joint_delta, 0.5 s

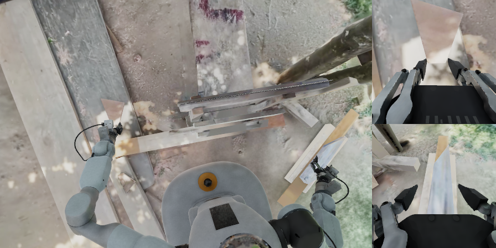R joints -118 70 56 84 58 7 2, 31 -653 103, 50 -54 -67, -74 -67 -2, 92. L joints 6 -39 76 -60 -94 9 -2, 535 421 62, 48 -6 -88, -15 -99 -1, 50. Camera 349 51 1524, 5 -1 -100, -26 -97 0

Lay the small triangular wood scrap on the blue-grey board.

R357425519550446543305501 L372645569335699563696460
